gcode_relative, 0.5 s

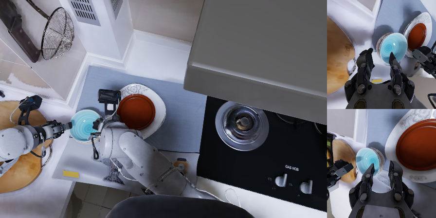R 408 244 108, 43 43 -79, 18 -90 -39, 42. L 369 383 113, 46 -22 -86, 26 -89 37, 42. Camera 193 15 957, 32 4 -95, 12 -99 0

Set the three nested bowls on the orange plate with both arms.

T1 G91 G1 X-0.5 Y2.2 Z-0.1 A0.0 B0.0 C0.0 S42.2
T2 G91 G1 X0.0 Y0.0 Z0.0 A0.0 B0.0 C0.0 S41.6
